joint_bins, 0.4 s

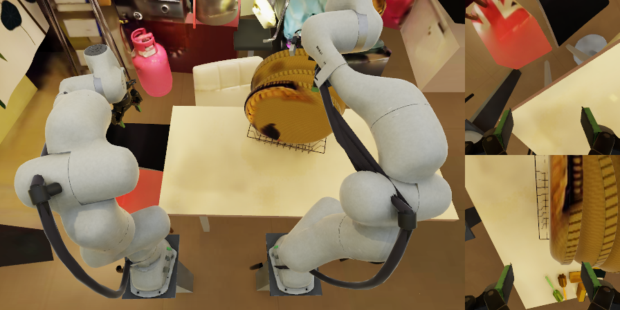R joints 45 -20 -40 -105 -15 91 -68, 480 -321 494, 4 -1 -100, 97 -26 4, 88. L joints 25 -7 -14 -130 -3 122 -41, 490 372 269, 0 0 -100, 81 -58 0, 87. Camera -191 -16 1193, 48 -2 -88, -2 -100 2

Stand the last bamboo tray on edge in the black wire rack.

done
